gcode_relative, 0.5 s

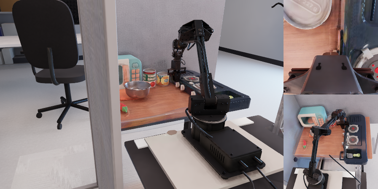R 434 -127 48, 2 0 -100, 4 -100 0, 0. Camera -435 338 366, 88 -29 -38, -31 -95 0

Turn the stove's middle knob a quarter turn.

G91 G1 X-17.0 Y-0.6 Z15.6 A0.0 B0.1 C0.0 S0.0
